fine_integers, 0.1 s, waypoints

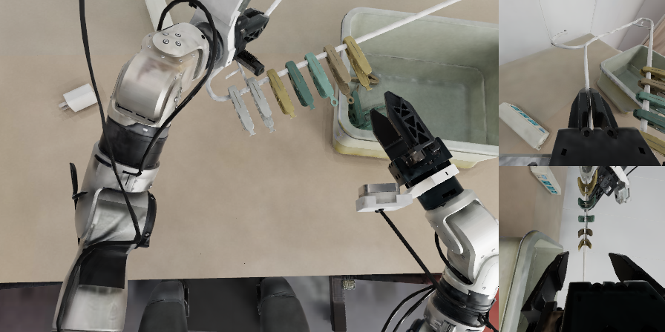R 358 -160 218, 84 54 -3, -5 13 99, 63. L 475 0 212, 68 -55 -48, -59 -80 7, 6. Camera 151 12 701, 24 -2 -97, 7 -100 4
35841,-16029,21810,7725,16645,15006,6337,47508,-9,21214,23116,-7057,13312,560

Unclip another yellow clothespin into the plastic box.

35965,-15991,21657,7768,16613,15018,6384,47509,-34,21247,23055,-7029,13264,0
